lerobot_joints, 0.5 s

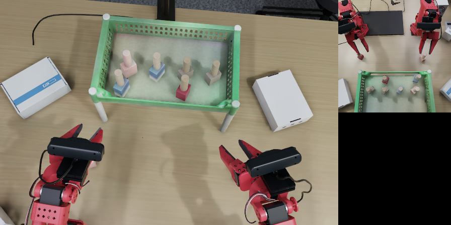R joints -19 -57 39 49 96, 198 -119 173, 81 27 -53, 35 -93 6, 33. L joints 6 -56 37 50 -93, 210 166 176, 85 -7 -53, 14 99 9, 34. Camera 4 7 831, 36 1 -93, 6 -100 2
{"right_j1.pos": -19.3, "right_j2.pos": -56.7, "right_j3.pos": 39.3, "right_j4.pos": 49.2, "right_j5.pos": 95.9, "right_grip.pos": 29, "left_j1.pos": 5.6, "left_j2.pos": -55.7, "left_j3.pos": 37.2, "left_j4.pos": 50.1, "left_j5.pos": -93.3, "left_grip.pos": 29}

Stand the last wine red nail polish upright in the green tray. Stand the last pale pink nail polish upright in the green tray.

{"right_j1.pos": -4.8, "right_j2.pos": -98.8, "right_j3.pos": 71.5, "right_j4.pos": 66.3, "right_j5.pos": 96.6, "right_grip.pos": 35, "left_j1.pos": -1.0, "left_j2.pos": -94.8, "left_j3.pos": 74.5, "left_j4.pos": 51.2, "left_j5.pos": -92.8, "left_grip.pos": 35}
